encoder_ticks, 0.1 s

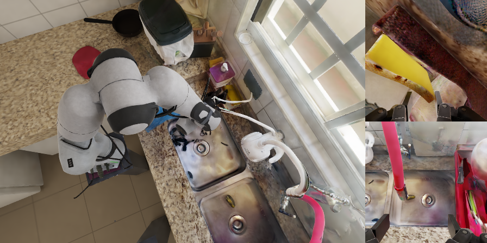R joints -4 -63 -7 -161 -1 127 -9, 355 -330 394, 49 2 -87, 1 -100 -2, 88. L joints -7 32 5 -127 148 126 -26, 675 343 76, 87 40 -29, -49 68 -54, 37. Camera 296 9 978, 11 27 -95, 92 -39 0
2007,1330,1964,218,2035,3490,1945,88,1966,2418,2100,605,3728,3481,1752,37

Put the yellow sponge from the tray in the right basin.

2007,1330,1964,218,2035,3490,1945,88,2002,2415,2070,601,3765,3465,1573,38
